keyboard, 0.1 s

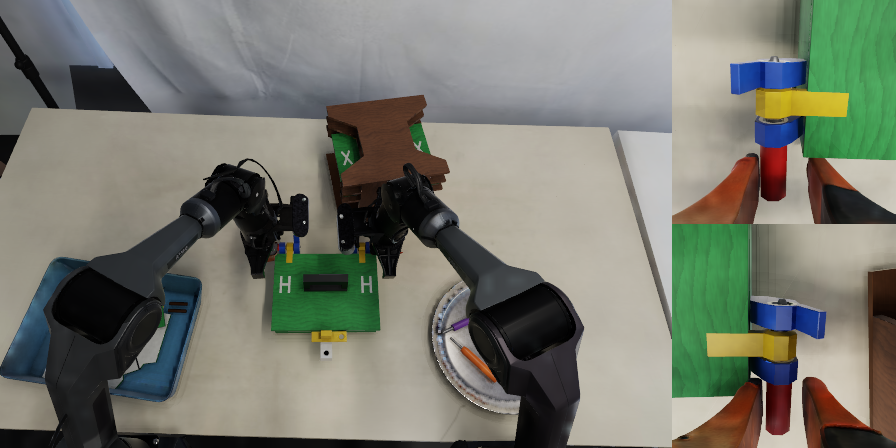R 96 795 372, -9 99 11, -4 -12 99, 22. L -108 798 361, 9 100 1, 4 0 -100, 23. Camera 878, 2 89 46, 100 -2 0

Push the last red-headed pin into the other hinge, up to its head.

R> d2 r6 L> a2 r6
